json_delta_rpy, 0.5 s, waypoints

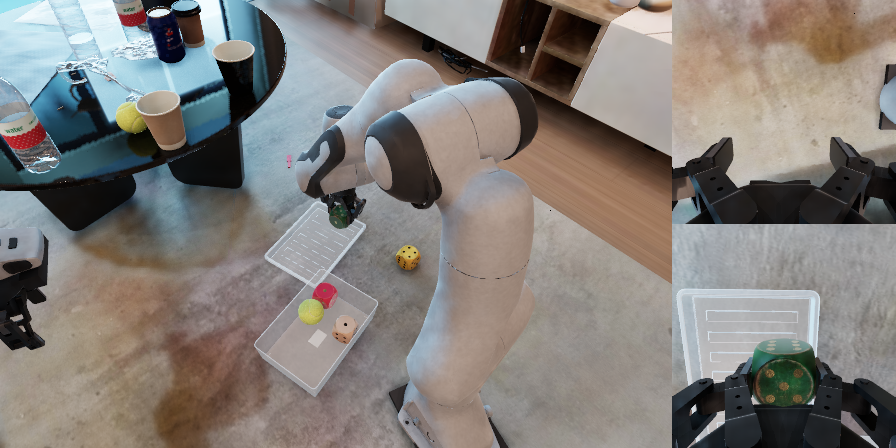R 503 -326 107, -1 0 -100, -83 -55 1, 46. L 326 322 306, -1 0 -100, -100 2 1, 85. Camera -200 -7 973, 60 -26 -76, -40 -92 0

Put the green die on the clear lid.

{"right": {"position": {"x": 4.6, "y": 4.2, "z": -8.9}, "rotation": {"roll": -0.2, "pitch": 0.2, "yaw": -0.1}, "grip": 0.08}}
